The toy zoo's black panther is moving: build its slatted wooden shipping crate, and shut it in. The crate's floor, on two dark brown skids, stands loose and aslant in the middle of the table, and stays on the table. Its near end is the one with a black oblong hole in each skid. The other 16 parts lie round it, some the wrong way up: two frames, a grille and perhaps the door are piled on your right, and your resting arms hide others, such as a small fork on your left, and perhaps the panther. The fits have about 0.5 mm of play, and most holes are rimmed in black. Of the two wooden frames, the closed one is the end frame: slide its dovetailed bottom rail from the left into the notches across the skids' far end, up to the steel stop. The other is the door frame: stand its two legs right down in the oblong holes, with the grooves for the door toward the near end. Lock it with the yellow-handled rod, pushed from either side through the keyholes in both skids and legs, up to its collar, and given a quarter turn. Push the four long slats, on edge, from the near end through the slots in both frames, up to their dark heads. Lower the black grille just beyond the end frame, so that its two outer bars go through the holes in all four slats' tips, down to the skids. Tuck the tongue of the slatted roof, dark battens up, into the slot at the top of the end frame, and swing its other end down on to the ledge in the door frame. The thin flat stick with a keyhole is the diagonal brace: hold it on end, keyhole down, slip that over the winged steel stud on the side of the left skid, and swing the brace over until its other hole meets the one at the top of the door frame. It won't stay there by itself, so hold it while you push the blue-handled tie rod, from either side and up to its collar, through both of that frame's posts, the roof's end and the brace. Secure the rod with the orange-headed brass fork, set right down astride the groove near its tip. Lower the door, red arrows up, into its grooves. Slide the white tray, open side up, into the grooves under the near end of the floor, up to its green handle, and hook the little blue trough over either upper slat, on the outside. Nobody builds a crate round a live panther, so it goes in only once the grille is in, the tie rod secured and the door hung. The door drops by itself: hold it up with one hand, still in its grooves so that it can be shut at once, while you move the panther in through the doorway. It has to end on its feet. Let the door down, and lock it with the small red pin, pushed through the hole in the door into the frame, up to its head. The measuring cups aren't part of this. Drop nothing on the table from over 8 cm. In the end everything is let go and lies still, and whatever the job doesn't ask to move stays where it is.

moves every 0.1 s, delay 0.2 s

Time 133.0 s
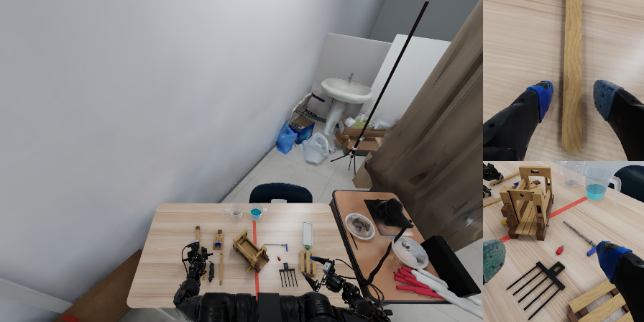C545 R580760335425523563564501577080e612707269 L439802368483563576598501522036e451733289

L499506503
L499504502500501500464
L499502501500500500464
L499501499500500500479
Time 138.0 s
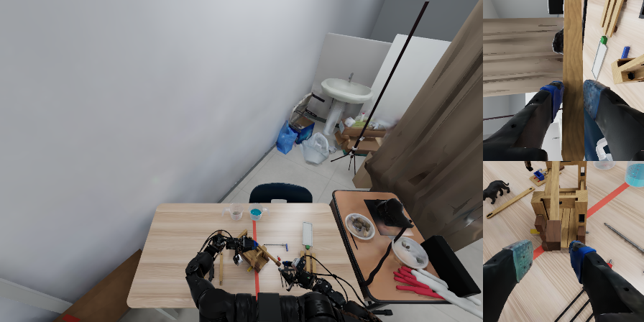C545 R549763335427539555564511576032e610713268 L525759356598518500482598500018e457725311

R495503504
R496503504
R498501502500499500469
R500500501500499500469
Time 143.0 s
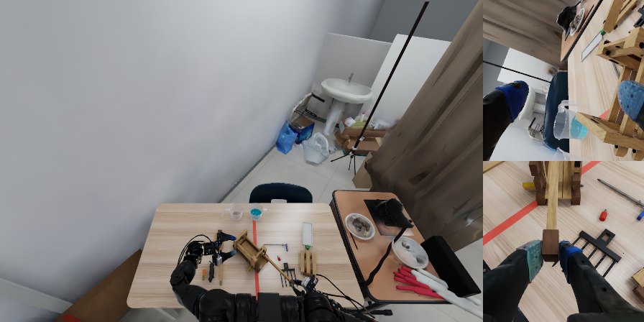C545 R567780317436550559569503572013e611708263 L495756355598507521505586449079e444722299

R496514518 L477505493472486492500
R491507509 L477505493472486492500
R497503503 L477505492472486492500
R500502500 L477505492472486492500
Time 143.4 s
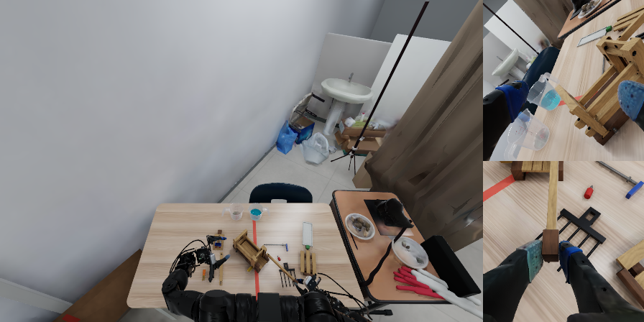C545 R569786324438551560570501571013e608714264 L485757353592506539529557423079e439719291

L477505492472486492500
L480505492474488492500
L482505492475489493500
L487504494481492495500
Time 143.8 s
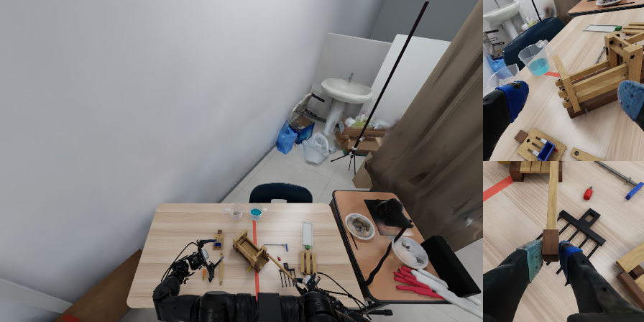C545 R569786324439551560570501571013e608715264 L475759352583514554551521417079e434714285

L491503494487495496500
L496503496493498498500
L499503496497500500500
L501502497
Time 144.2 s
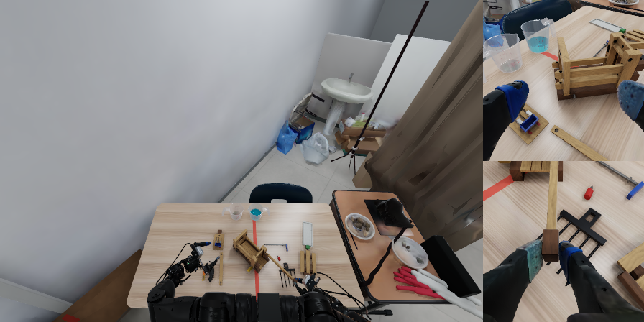C545 R569786324439551560570501571013e608715264 L470759350578520559560502420079e432710282

L501502497
L500502498
L500502498
L500502499
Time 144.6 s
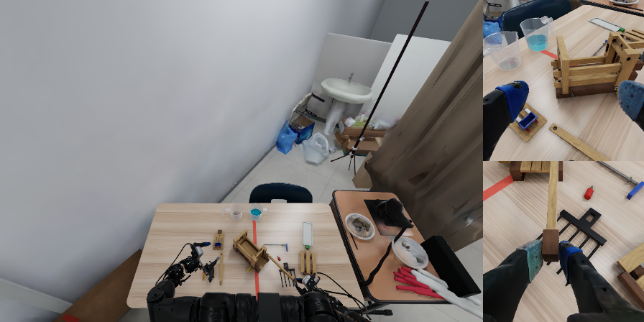C545 R569786324439551560570501571013e608715264 L470759350579520558559501419079e432709282

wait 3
R499499502
R498498503
R497498504
R496498505
R496498504
R496498503
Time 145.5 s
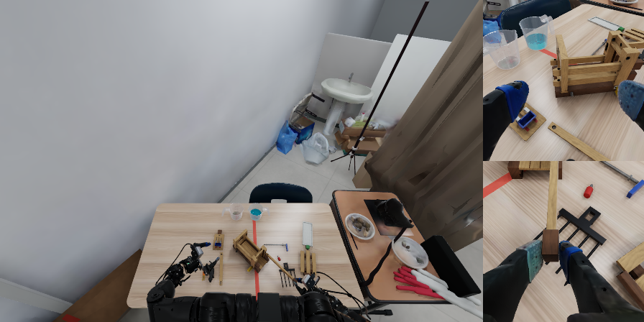C545 R569787325439552560570500571013e608715264 L470760350579521558559501419079e432709282

R497498502
R496498503
R497498503
R496498503
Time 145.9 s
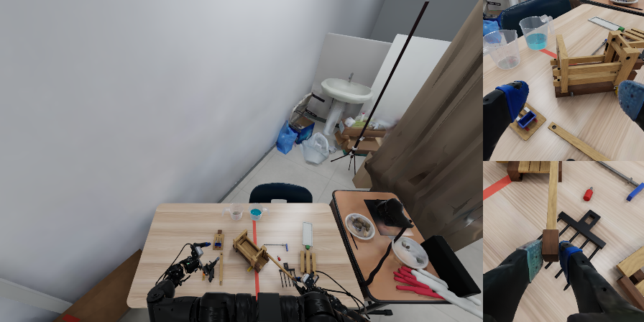C545 R568787325439552560570500571013e608716264 L470760350579521558559501419079e432709282

R497498502
R498498501
hold
hold
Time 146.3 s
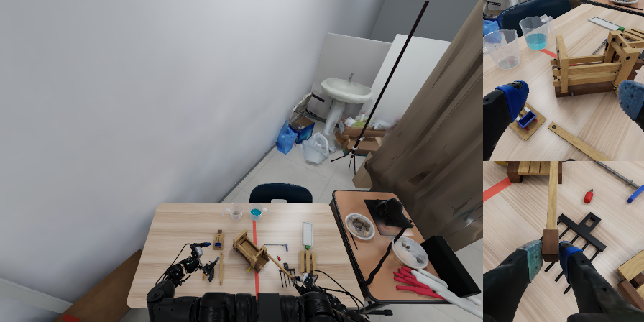C545 R567786326439552560570500571013e608716264 L470760350579521558559501419079e432709282

hold
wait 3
R497501503500500499490
R494503506
R489502511
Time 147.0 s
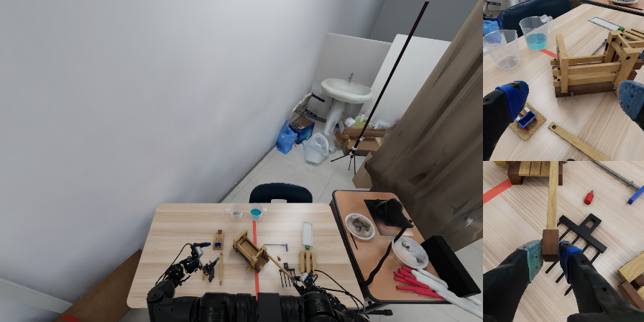C545 R567786326439552560570500571013e607717265 L470760350579521558559501419079e432709282

R487501513
R485500515
R484500516
R483500517
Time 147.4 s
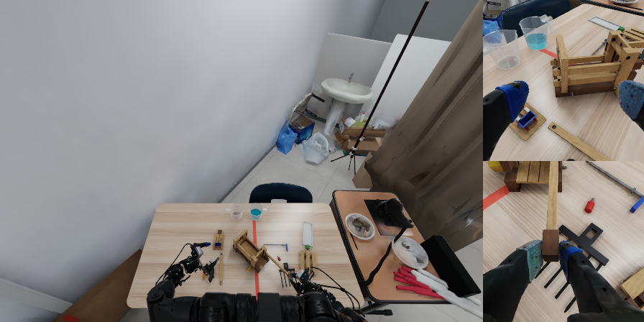C545 R562787331439552560570500571013e605720266 L470760350579521558559501419079e432709282

R483500517
R483499517
R483499517
R483499517
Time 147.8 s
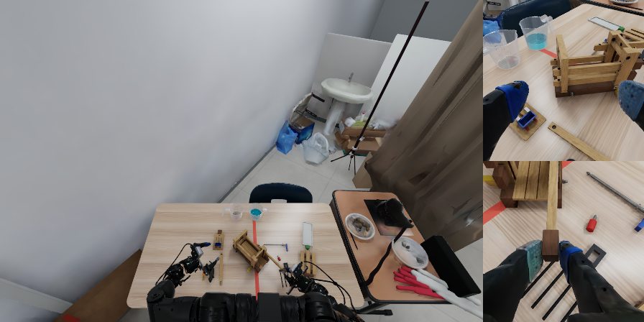C545 R556787337439552560570500571013e602725268 L470760350579521558559501419079e432709282

R483499517
R490499511
R491500509
R490500510
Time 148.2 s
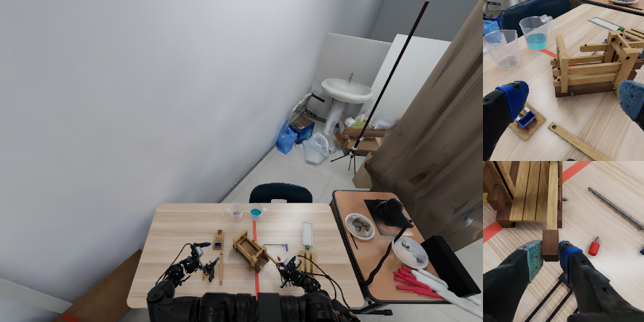C545 R550787343439552560570500571013e599729272 L470760350579521558559501419079e432709282

R489499511
R494500507
R495500506
R495500506
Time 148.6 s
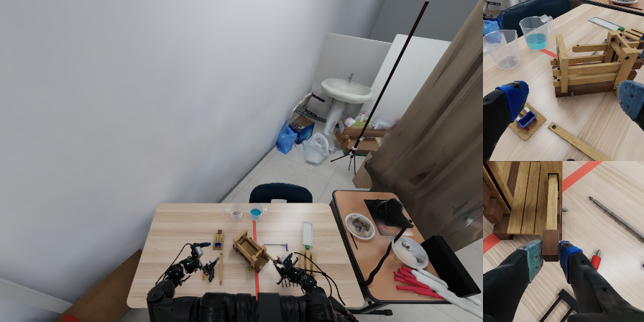C545 R546787346439552560570500571013e597731274 L470760350579521558559501419079e432709282

R494500506
R494500506
R494500506
R494500506
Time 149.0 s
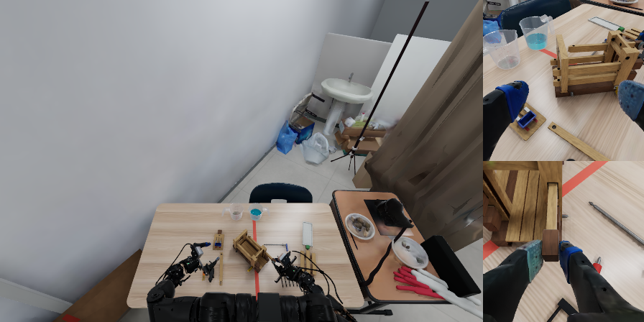C545 R544787348439552560570500571013e596732275 L470760350579521558559501419079e432709282

R496500504
R499500502
hold
hold
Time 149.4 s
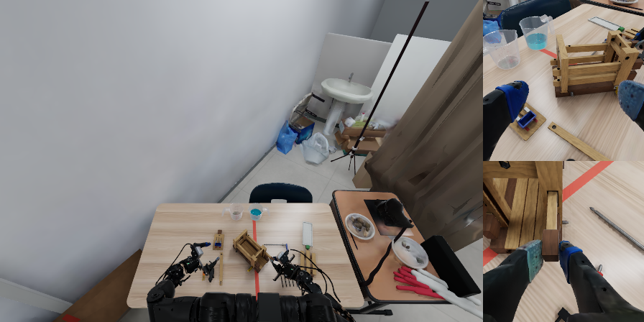C545 R543787349439552560570500571013e595733276 L470760350579521558559501419079e432709282

hold
R499500501499500499490
hold
R500500501499500498490
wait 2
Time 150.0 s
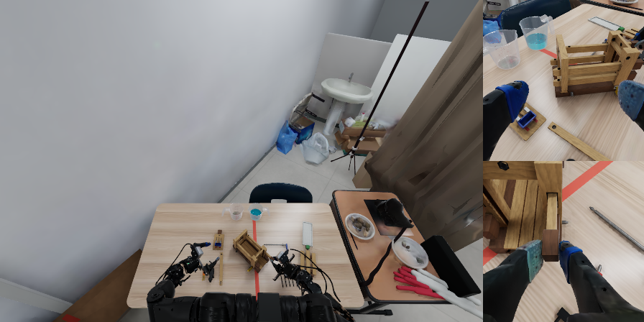C545 R543787350440553560570500571013e595733276 L470760350579521558559501419079e432709282

hold
hold
R500501501
R499500501
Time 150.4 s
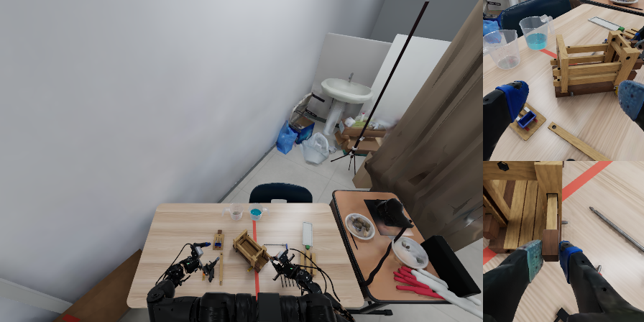C545 R543787350440554559570500571013e595733276 L470760350579521558559501419079e432709282

R497499502
R497500503
R497500503
R496499503
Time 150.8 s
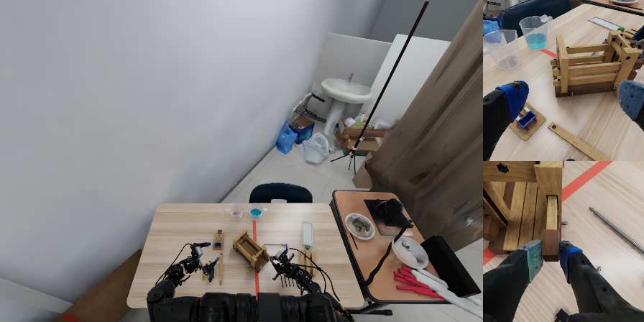C545 R542787350440554559570499571013e594733277 L470760350579521558559501419079e432709282

R495499504
R494500505
R495500504
R495500504
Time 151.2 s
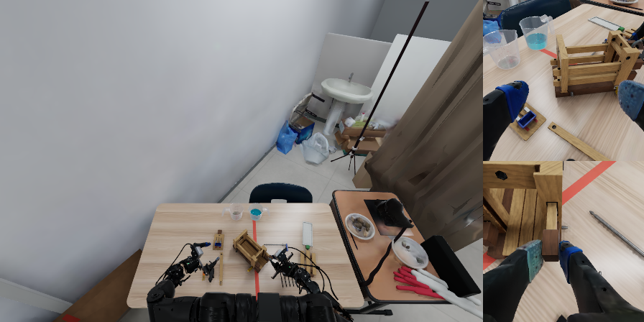C545 R541787352440554559570500571013e593734278 L470760350579521558559501419079e432709282

R495500504
R495499504
R494500505
R494500506
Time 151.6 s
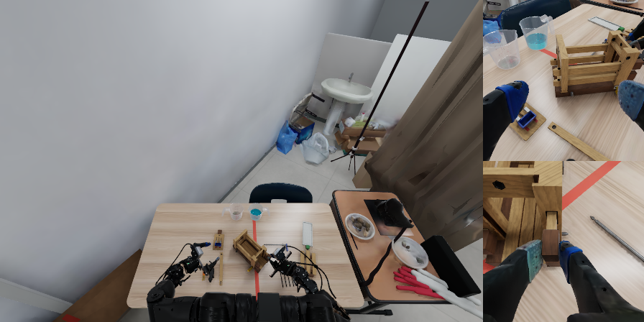C545 R539787353440554559570500571013e592735279 L470760350579521558559501419079e432709282

R494499505
R495500504
R494500505
R494500505
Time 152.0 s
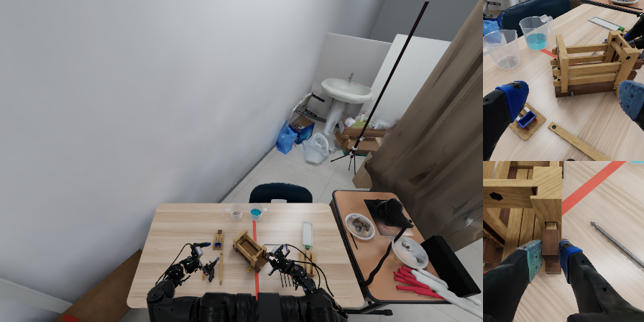C545 R537787355440554559570500571013e590736281 L470760350579521558559501419079e432709282

R496499503
hold
R500500500
hold
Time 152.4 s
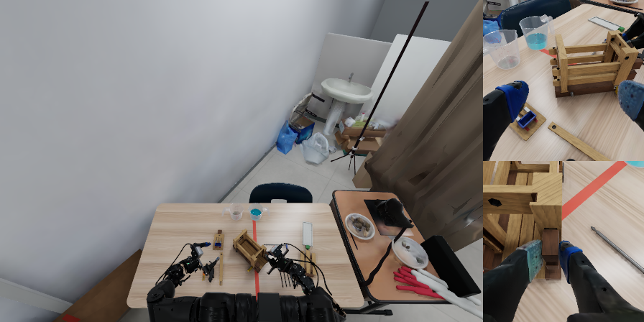C545 R536786356440554559570500571013e590736282 L470760350579521558559501419079e432709282

hold
hold
R500500500500500500514
R500500500500500500511
R500500500500500500508
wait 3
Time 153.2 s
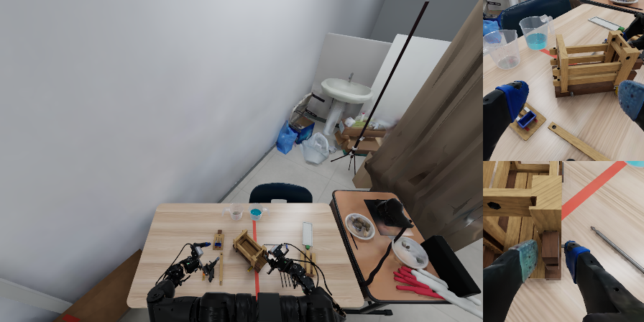C545 R536787356440554559570500571023e591735281 L470760350579521558559501419079e432709282

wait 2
R507493493
R514486486
R519480482
R518477483
R510485490
R504495496
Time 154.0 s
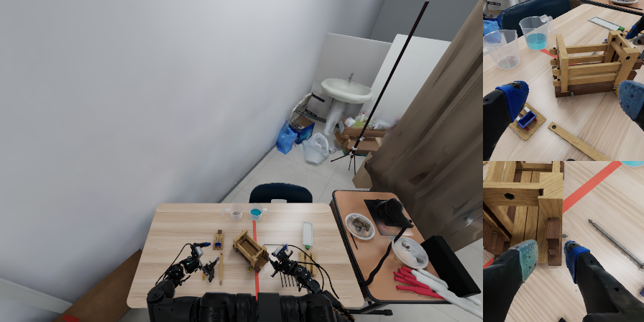C545 R542780351440554559570500571023e596732277 L470760350579521558559501419079e432709282

hold
hold
hold
R504494500495503498517
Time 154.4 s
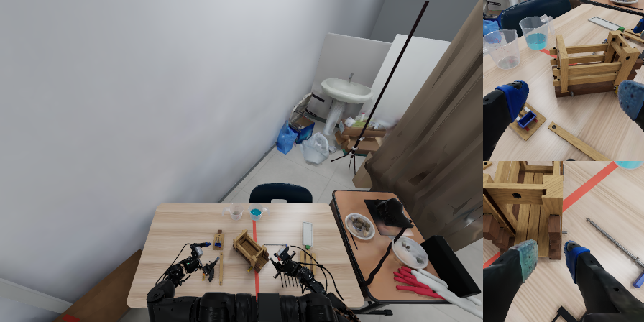C545 R543778350440554559570499571023e598730275 L470760350579521558559501419079e432709282

R507489500491506496517
R513494502484510492509
R518506501477513489500
R519509504475515488500
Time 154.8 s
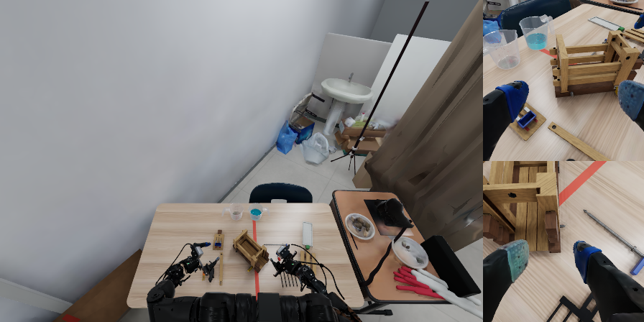C545 R546778348450568554576506564040e598730277 L470760350579521558559501419079e432709282

R518510505475516488500
R517512504474516488500
R518515502473516487500
R517515502474516488500
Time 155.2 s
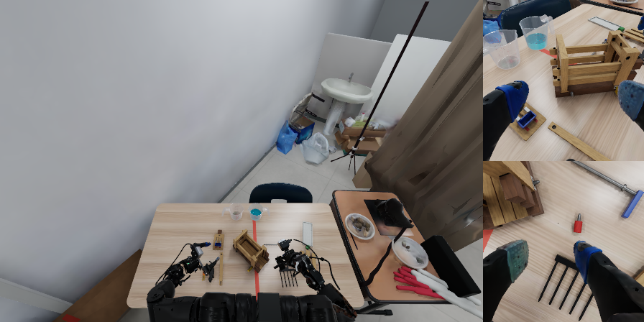C545 R555783349476592532591510541040e595731285 L470760350579521558559501419079e432709282

R517516502474515488500
R518518502475514488500
R517519502477514488500
R512522500485509492500
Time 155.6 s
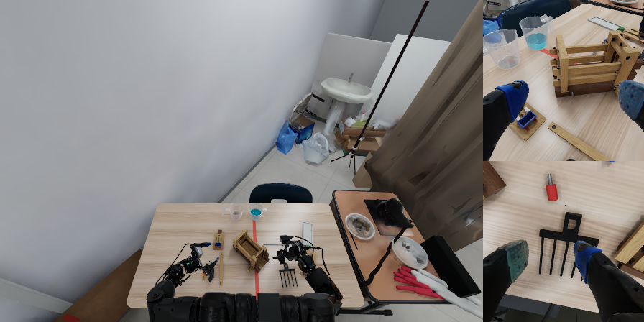C545 R562790349495600498598505517040e587732299 L470760350579521558559501419079e432709282

R507523499492505496500e488495516
R504515498497502498500e496496508
R502504501
R500500502
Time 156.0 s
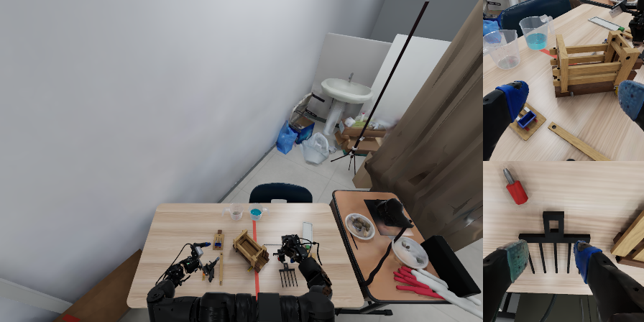C545 R566798348502598482600499507040e581731307 L470760350579521558559501419079e432709282

R500499503
R499499502
R499499502
hold
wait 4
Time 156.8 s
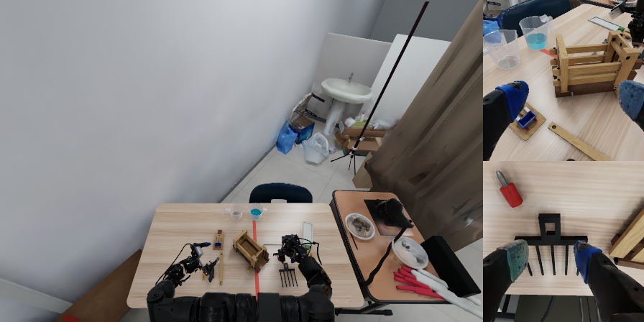C545 R566797348502599483600499507040e581730307 L470760350579521558559501419079e432709282

R499506500
R499511500
R500513498498499500500
R501510498
R501505499
R501505499
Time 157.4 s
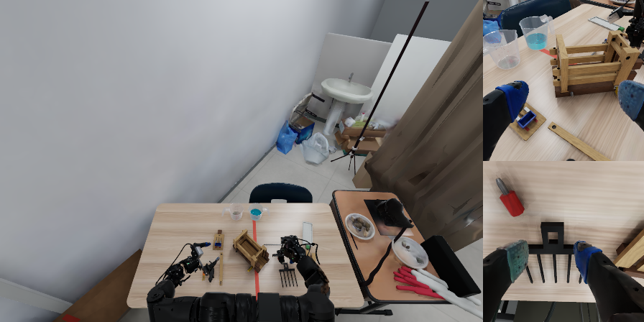C545 R565802348502598482600500508040e579731308 L470760350579521558559501419079e432709282

R501507499
R501508498
R501508499e500498503
R501505499e501497503
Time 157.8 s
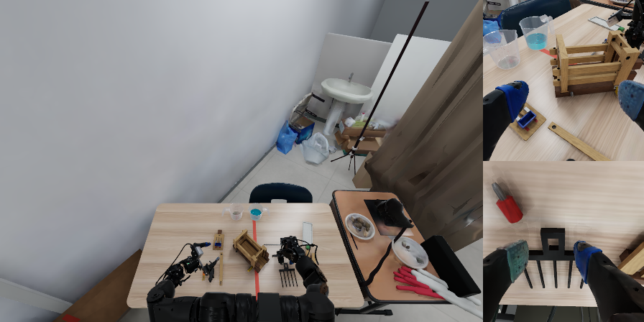C545 R565804348502598483600500508040e577731309 L470760350579521558559501419079e432709282

R502502499500500500461
R502500500500501500461
R502500499500500500475
R502501499500500500479
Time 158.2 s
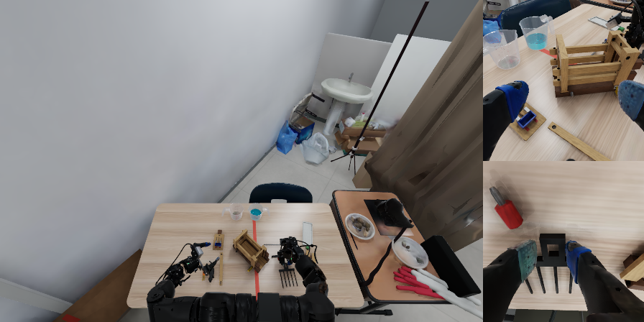C545 R564805348501598483600500508022e577730309 L470760350579521558559501419079e432709282

R502501499500500500479
R502500499500500500479
hold
hold
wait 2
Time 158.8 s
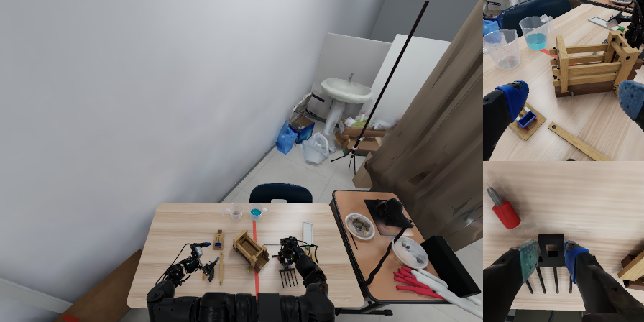C545 R565805348501599483600500508022e578730309 L470760350579521558559501419079e432709282

R499487500
R499473501
R489458508506498503490
R480450514511496506490
R472446517515494508490
